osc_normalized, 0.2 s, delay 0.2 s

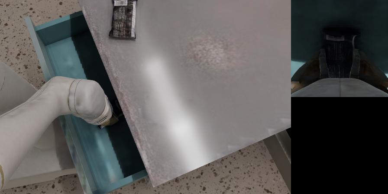R 266 -61 -226, 22 8 -97, 34 -94 0, 50. Camera 329 -299 625, 6 30 -95, 98 -19 0

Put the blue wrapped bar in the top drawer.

[-0.007, 0.002, 0.046, 0.000, 0.000, 0.000, 0.06]
